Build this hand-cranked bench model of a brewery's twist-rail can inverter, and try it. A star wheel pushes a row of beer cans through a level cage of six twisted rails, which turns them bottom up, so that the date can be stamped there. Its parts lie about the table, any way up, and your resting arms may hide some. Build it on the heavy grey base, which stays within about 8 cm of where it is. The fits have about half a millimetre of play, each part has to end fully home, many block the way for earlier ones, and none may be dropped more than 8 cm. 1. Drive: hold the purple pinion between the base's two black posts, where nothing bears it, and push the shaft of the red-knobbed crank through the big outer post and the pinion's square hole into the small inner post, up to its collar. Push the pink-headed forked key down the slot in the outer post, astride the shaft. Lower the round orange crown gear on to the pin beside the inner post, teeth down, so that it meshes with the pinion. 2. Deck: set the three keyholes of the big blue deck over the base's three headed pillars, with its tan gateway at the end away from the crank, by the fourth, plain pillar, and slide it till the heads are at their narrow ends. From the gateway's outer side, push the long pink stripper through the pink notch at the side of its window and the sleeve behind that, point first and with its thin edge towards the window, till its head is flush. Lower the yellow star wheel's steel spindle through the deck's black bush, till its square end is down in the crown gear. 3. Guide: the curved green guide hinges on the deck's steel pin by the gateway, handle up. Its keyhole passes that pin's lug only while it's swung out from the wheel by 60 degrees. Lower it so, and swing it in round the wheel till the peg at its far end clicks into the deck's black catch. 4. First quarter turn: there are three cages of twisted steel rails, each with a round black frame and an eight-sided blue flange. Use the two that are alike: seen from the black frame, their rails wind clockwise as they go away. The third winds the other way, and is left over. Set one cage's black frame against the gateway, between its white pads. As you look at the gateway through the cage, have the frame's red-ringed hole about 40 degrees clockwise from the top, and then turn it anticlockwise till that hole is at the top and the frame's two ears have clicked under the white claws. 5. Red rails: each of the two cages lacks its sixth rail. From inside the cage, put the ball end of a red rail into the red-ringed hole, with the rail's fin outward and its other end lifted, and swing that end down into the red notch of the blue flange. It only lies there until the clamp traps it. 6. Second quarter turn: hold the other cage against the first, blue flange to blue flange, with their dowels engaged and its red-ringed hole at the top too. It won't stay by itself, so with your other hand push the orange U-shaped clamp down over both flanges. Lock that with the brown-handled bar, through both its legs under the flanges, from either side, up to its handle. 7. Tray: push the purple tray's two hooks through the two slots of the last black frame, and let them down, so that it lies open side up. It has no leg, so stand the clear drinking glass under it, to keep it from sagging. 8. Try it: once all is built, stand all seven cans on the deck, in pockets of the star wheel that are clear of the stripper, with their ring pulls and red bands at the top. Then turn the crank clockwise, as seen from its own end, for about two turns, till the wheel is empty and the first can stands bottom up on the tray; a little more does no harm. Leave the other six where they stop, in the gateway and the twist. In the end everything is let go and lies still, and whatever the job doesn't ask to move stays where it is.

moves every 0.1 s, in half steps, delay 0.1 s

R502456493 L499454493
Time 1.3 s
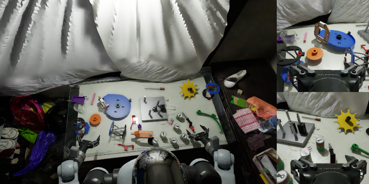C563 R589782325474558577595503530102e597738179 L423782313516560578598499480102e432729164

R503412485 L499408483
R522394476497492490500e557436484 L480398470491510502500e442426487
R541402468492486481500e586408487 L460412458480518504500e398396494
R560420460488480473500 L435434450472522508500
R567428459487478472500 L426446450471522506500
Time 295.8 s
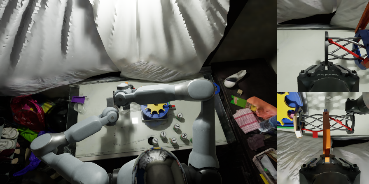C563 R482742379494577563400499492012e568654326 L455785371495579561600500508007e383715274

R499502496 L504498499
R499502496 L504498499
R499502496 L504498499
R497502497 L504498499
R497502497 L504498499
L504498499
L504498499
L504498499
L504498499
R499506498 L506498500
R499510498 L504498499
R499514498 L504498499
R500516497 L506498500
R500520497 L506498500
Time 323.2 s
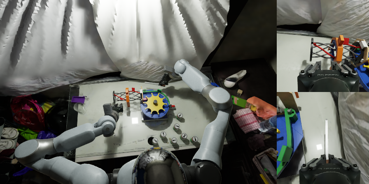C563 R534786406456589513518495598008e606688325 L469761358513570570598480502028e376701265

R482452479502504512493e531466481 L524476485507504489500e493506480
R489456481502504509493 L522480486506504492500
R486446478503508510493 L527474485509506489500
R484430474506510513493 L531470481510506487500
R485450482503506510493 L521480488506504492500
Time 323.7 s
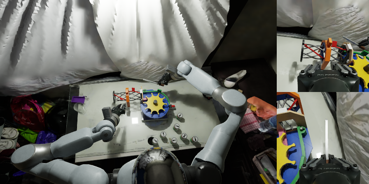C563 R531773402449584518525494597008e615682319 L475755355522564574595470497028e374701260

R482454476503506510493 L521482490506506492500
R480444473504510515493 L524480491509506489500
R474432467504510517493 L525480487511506488500
R482456476503506510493e525478474 L520490486506506492500
R480456473506508513493e527478470 L518492487506506492500
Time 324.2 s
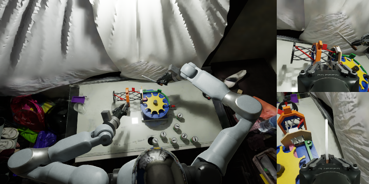C563 R527759397442577526534494594008e626679310 L480750353531556577592463490028e373700255

R480450467507512518493 L524486491512508490500
R475446458505514519493 L525488487511508488500
R470444455507514520493 L525490487511508488500
R464442452508514522493 L528490490512510490500
R472456458505512519493e529496463 L522496489509510492500
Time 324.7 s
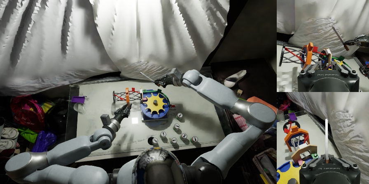C563 R520743389434564541549495587008e635679300 L488745350543542580586455478028e372700251

R468464453507514520493e526498462 L522496492512510490500
R469462451509518524493 L523496493515512487500
R475478455504510517493 L515504496508508494500
R471486454504510520493 L511510501509508495500
R467480455509520526493 L521506500518514490500
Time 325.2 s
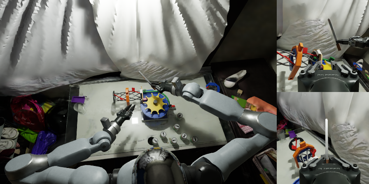C563 R515735381431549553560498580008e641681292 L493744349553531579580451466028e372700249

R457496434508520528493 L518522503518516490500
R453508429507518530493 L514528507516516491500
R460526434505518527493 L511530509513516494500
R468542443502514521493 L506528510512514495500
R470538452503510519493 L503522510510510497500e506526508
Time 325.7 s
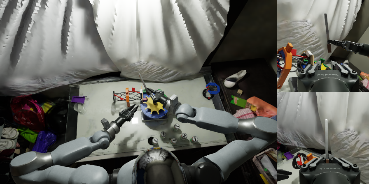C563 R507733371433526570574508567008e643689291 L498747350566513574569451446028e373704251

R477534464502508514493e472506542 L504522507509508498500e505524506
R481528469501506510493e471492543 L505514506506506498500
R485522476502506506493 L502512506506504498500
R487516482500504506493 L503510503504504499500
R489518483500502506493 L503512503503504500500
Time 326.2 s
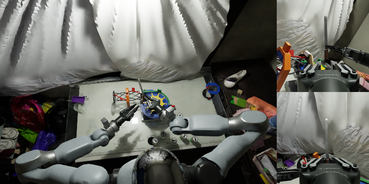C563 R503739364437516576578515561008e636692300 L499750351571506570564454439028e374708253

R492512488501504504493e475486532 L504508502503504500500
R492516488498504504493e472480534 L503506500504504499500
R491510486501502504493 L503506500
R492510488 L503510500502502499500
R495512491 L504506499
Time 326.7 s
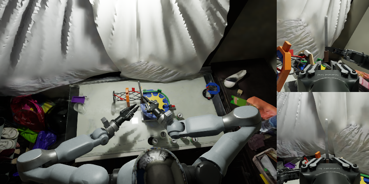C563 R501740362439512578579517559008e632691305 L500751352573504568562455436028e374709254

R498506494e489494512 L503504500
R500504497e491492511
hold
hold
hold
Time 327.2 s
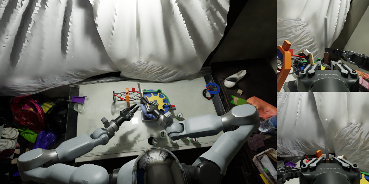C563 R501741361439513578579518559008e631691307 L500752352574504568561455435028e375711255

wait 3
L513500512500502500500
L524500522500504497500
L519496523
L514498520
L514498517
L513498515
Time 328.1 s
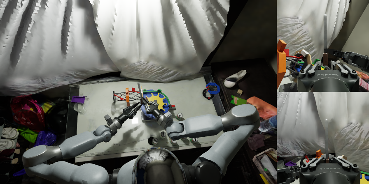C563 R501741361439513578579518559008e631691307 L505752356575503566560454434028e377714260

L509500514
L508498512
L508498512
L504498507
L504498507
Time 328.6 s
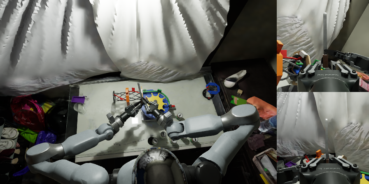C563 R501741361439513578579518559008e631691307 L508752358575503566560454434028e378716263

L506498510
L504498507
L500498506
L498498501500500500472
L498498501500500500472
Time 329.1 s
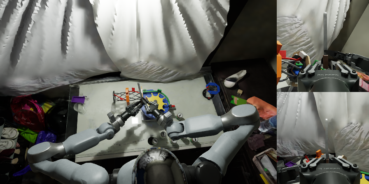C563 R501741361439513578579518559008e631691307 L509752359575503566560454434023e379716264

L498498501500500500482
L500498500500500500486
L500498500500500500486
L500498500500500500486
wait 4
R500500500501500502514
R500500500501500502508
R500502500500502500505
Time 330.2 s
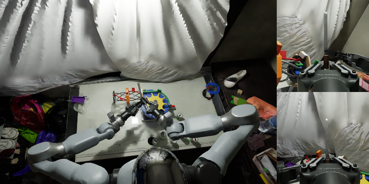C563 R501741361439512578579518559012e630691307 L509752359575503566560454434015e379716264

hold
hold
hold
R510496484
R524494469
